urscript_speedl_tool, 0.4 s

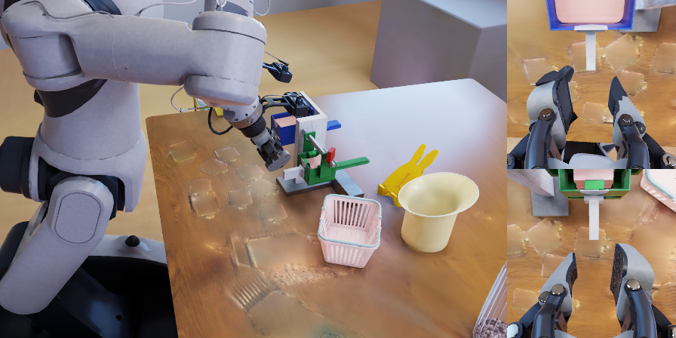R 58 658 946, 47 87 18, 35 0 -94, 34. L 10 655 1115, 27 96 9, 35 -1 -94, 32. Camera 822, 0 59 81, 100 0 0

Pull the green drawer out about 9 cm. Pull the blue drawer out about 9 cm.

speedl(in_tool([0.004, 0.000, 0.047, 0.00, 0.01, 0.00]), a=5) # right
rq_move(183) # right
speedl(in_tool([0.001, 0.001, 0.049, 0.03, -0.01, 0.01]), a=5) # left
rq_move(186) # left
